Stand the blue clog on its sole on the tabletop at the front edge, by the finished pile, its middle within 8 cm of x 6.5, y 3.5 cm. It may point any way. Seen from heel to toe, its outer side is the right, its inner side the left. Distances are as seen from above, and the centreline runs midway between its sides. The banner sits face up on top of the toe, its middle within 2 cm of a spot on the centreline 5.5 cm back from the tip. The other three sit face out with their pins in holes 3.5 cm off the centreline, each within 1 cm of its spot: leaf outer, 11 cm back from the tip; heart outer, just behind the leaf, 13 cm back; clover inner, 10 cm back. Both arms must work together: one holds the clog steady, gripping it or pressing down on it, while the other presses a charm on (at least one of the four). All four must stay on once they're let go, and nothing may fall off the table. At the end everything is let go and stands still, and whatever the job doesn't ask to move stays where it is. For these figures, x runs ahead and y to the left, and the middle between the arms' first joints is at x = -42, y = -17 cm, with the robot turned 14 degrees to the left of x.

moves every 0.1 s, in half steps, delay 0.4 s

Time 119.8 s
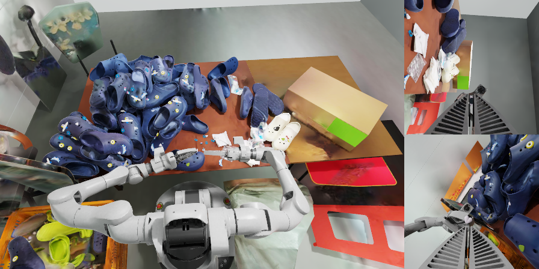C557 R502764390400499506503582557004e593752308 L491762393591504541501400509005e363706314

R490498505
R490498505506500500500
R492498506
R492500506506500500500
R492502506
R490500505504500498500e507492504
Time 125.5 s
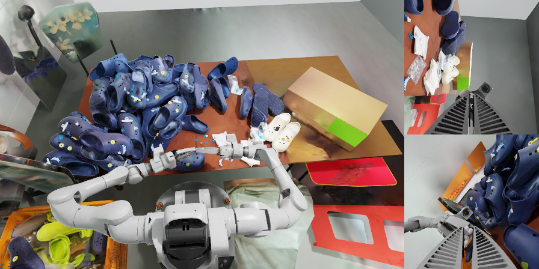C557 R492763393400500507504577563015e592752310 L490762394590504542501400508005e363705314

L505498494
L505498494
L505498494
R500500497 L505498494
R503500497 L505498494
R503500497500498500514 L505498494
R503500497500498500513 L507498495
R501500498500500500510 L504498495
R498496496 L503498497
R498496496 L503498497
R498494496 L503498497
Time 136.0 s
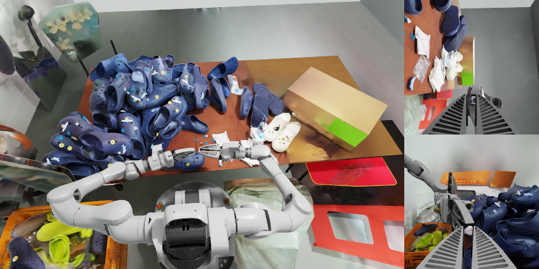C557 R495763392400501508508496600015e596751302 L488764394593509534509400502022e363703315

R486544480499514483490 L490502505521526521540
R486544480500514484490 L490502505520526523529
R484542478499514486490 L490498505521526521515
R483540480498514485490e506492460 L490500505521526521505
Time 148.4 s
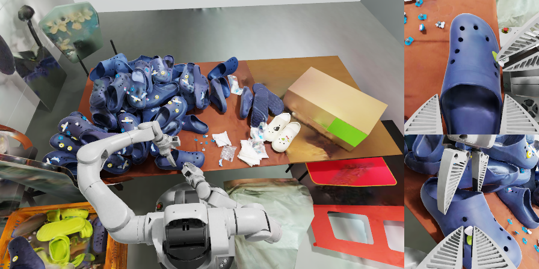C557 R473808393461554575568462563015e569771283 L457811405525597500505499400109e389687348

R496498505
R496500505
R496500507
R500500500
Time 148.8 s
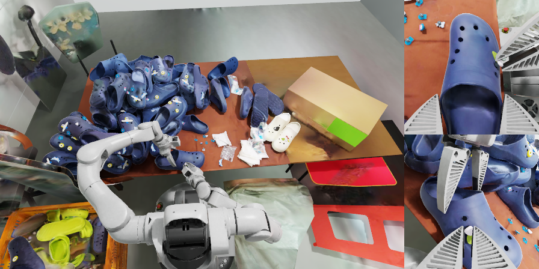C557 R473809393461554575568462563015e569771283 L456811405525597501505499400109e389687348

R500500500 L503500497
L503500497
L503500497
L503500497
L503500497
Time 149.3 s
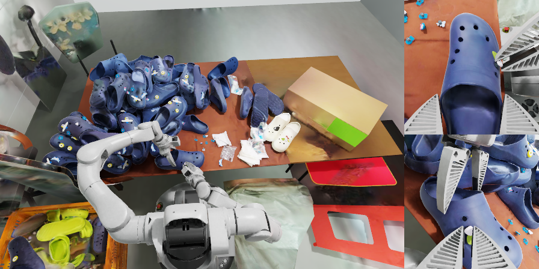C557 R473809394461554575568462563015e569771284 L456811405524597501505499400109e389687348

R499500502 L503500497
L503500497
L503500497
L503500497
L503500497
L503500497
L503500497
L503500497
L503500497
L503500497
L503500497
R499500502504494493490 L503500497
R499498502508490485490 L503500497
R500498503509486481490 L503500497
R500498503509486481490 L503500497
R500498503509486481490 L503500497
R502498501509486481490 L503500497
R502498501510486482490 L503500497
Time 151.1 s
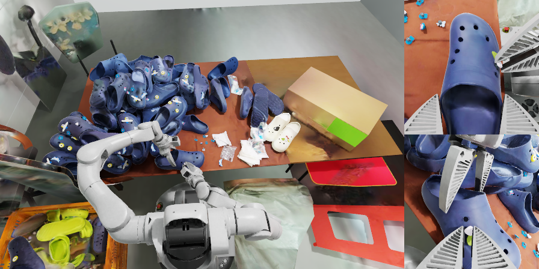C557 R472809394461554575561454565015e570770288 L456811405524597501505500400109e389687348

R502498501510486482490 L503500497
R502498501505492488490 L503500497
L503500497
L503500497
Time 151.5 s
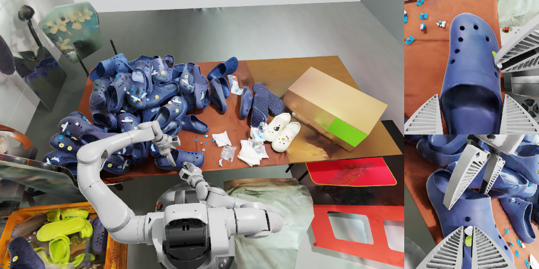C557 R472809394461554575548443566015e573769295 L456811405524597501505500400109e389687348

L503500497
L503500497
L503500497
L503500497
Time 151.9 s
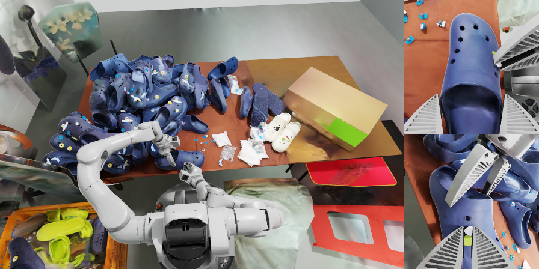C557 R473809394461554575542439567015e575767299 L456811405524597501505500400109e389687348

L503500497
R500500500500498500514 L503500497
R500500500500498500509 L503500497
R500500500500500500507 L503500497
L503500497
L503500497
L503500497
R514482481496500505500 L503500497498500499514
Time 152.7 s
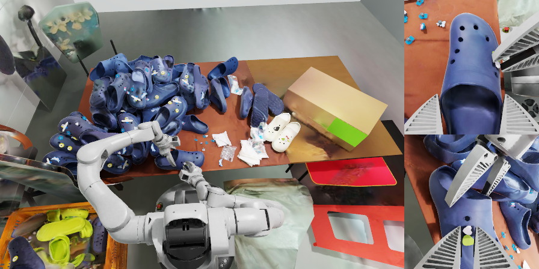C557 R473809395461554574542439567023e576767299 L456811405524597501505500400109e389687348

R529464461495500509500 L503500497498500499512
R537458455495500509500 L503500497500500500509
R543466460487500518492 L503498497
R551462473481500528492
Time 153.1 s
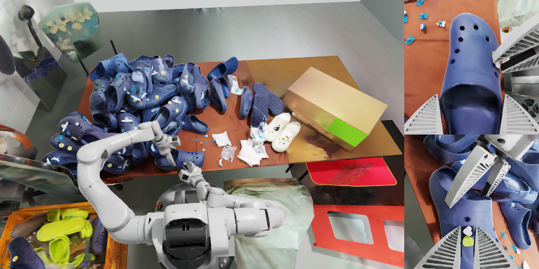C557 R473807393460554574543440568023e577766297 L456811405525597501505500400111e389687348

R544474475482498527489 L502468501
R534490471483496522493 L502438501
R530492475483498520500 L502418501
R520502480488500511500 L502444501
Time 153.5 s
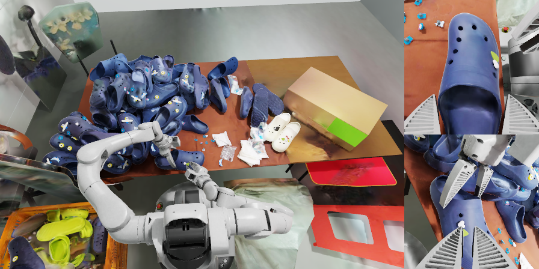C557 R481796389453553571551451571014e587761290 L456811405524597500505499400118e389685348

R522500484488500514500 L518450510500498497494
R531484492486498522500 L533444513498494499494
R530490487484498521500 L535442518498494499488
R527498478483500520500 L547468522500492497488e527502518
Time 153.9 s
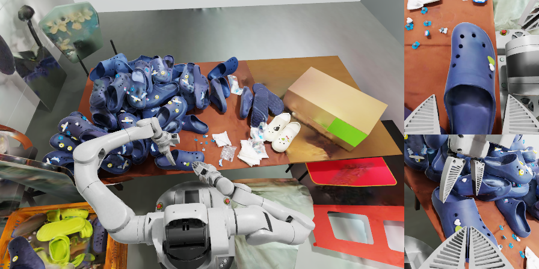C557 R487793386445553565556465575003e597751281 L456801405524597501505500400118e389681347

R529490485484500521500 L559492530500488497488e536520526
R531488490484500521500 L564514527500488497488
R521498492489500512500 L544512517500492500488
R521494494491502513500 L545510518498492499488
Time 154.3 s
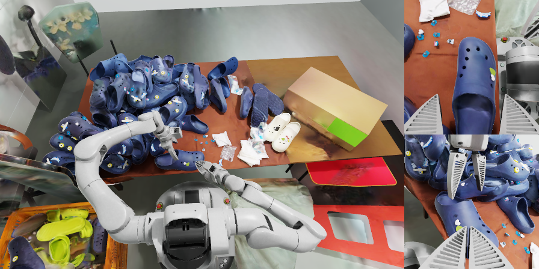C557 R492788385437550560559480578003e601745273 L464791409526597503510500400101e393679349

R527482497488500519500 L557510529500490497488
R535480496486502522500 L569514534501488496488
R525490498491502513500 L548510518500492497488
R523488499491502513500 L546512517500492497488
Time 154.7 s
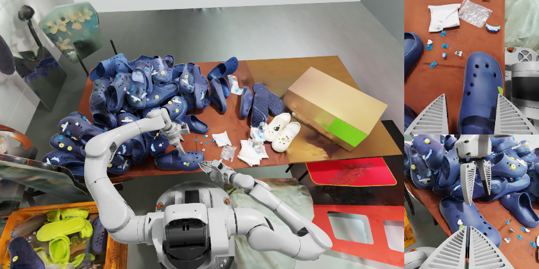C557 R496785384432547556560493580003e601743267 L473793414526596504517500401082e400682353

R528478498490500518500 L556514528501488498488
R535478499487500521500 L569518531500488497488
R524488500491502513500 L546512517500492497488
R527486503494502513500 L542524516500492497488
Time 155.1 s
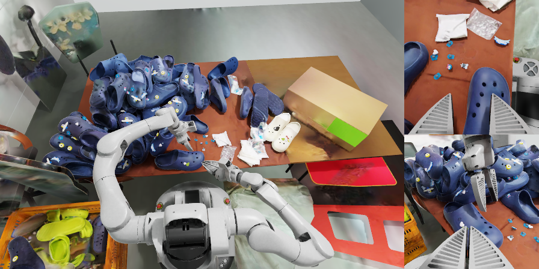C557 R501782382426542552560507580003e600743263 L483795420528596507523500403061e409685357

R530478500490500518500 L545540521500488497488
R536478502488502519500 L551546521500486497488
R526488501492502512500 L538532512500490497493
R523492501494502510500 L524532503500494497500
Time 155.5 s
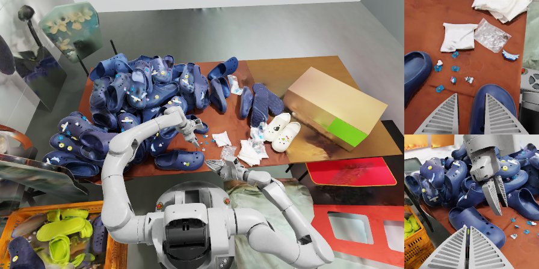C557 R505778382421537549558520579003e599744261 L493798425529595510530500405041e419689359

R521490500494500510500 L516534503501494498500e521512500
R523490501494500510500 L516534503500494497500e521512500
R518490500493502508500 L512522511501494498500
R516490503496502505500 L511518509
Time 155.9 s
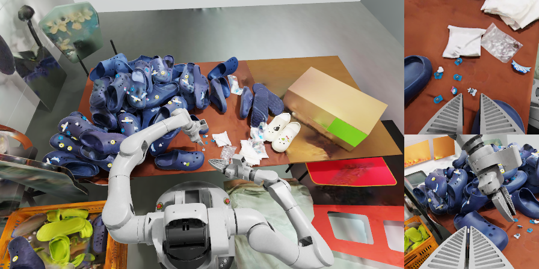C557 R509774381418532547556530577003e599744260 L500805428529595512536501407028e426694360

R511494502497500503500 L509518505
R511496502499500504500 L507514504501498498500
R511494502 L505512504
R510492504499502504500 L505510504500498500500
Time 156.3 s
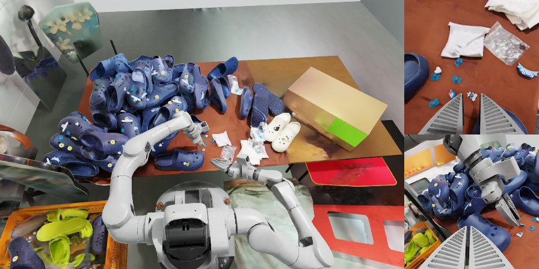C557 R512772381416528546554537576003e599744260 L502811429530595513540500408028e429697360

R509492505 L505510504
R510496504497500503500 L506510502500498500500
R510496504 L503508503
R509496505 L502504504
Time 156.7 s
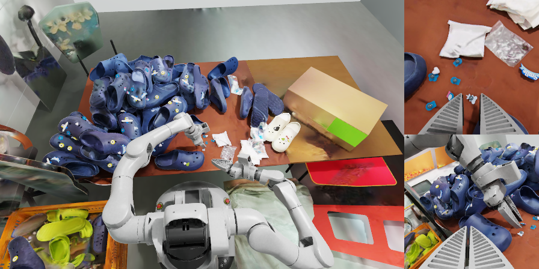C557 R513771381415526545553540575003e599744260 L503813430530594514541500409028e430699360

R505496504 L500500506
R505498504 L500498506
R505498504 L500498506
R505498504 L500498506
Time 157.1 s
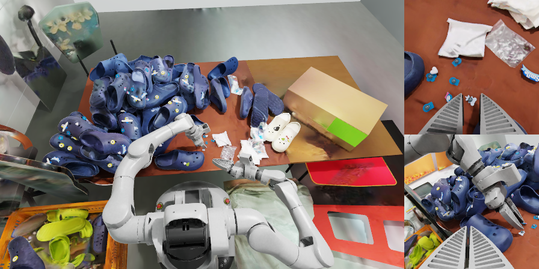C557 R514771381414526545552542574003e599744260 L504815429530595513542499409028e432699360

R503498503 L500498506
R503498503
R503498503
R503498503
R503498503
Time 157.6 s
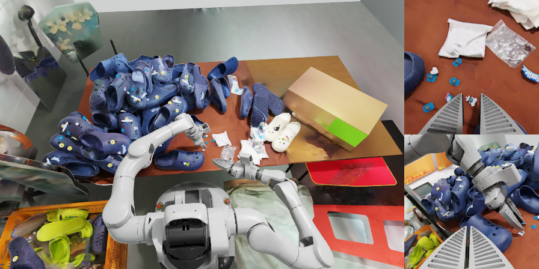C557 R514771381414526545552542574003e599744260 L504815430530595514542500409028e432699360

R503498503
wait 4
L500504500501500498494
L500508500501500498494
L500514497500500500488
L501514496499500502490
L500516497499500502495
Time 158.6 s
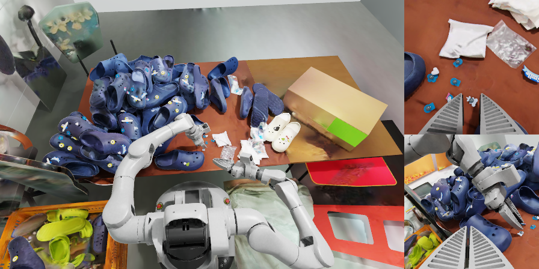C557 R515771381415526545552542575003e599744260 L504815430530594514542500409025e432700360

L501516496
L501516493
L502516491
L502516491
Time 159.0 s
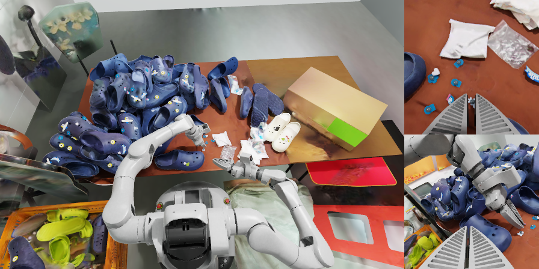C557 R515771381415526545552542575003e599744260 L504817431530594515543501410012e432700360

L502518491
L501518490
L501516490
L501516490
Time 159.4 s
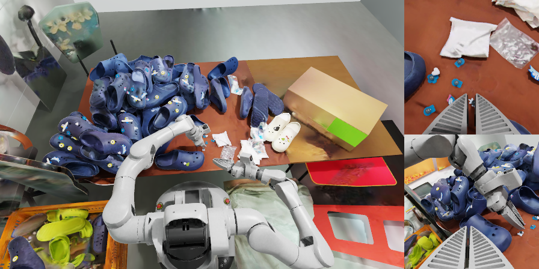C557 R515771381415526545552542575003e599744260 L504819431530594515543501410012e434701360

L501516490
L501516490
L499514492
L501512490
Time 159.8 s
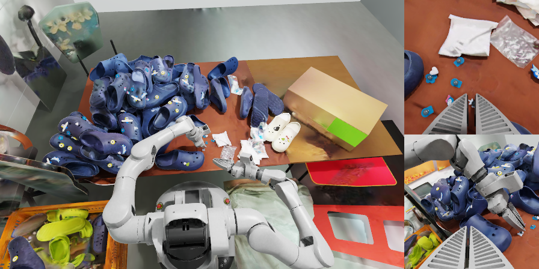C557 R515771381415526545552542575003e599744260 L504821432530594515543501410012e435703360

L501512490
L501512490
L499510492
L499506492
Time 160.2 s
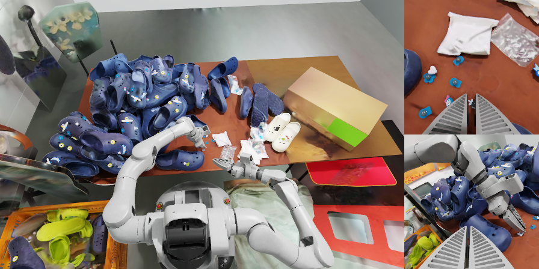C557 R515771381415526545552542575003e599744260 L504823431530594515543501410012e435703360

L499504492
L501504490
L501504490
L499504492
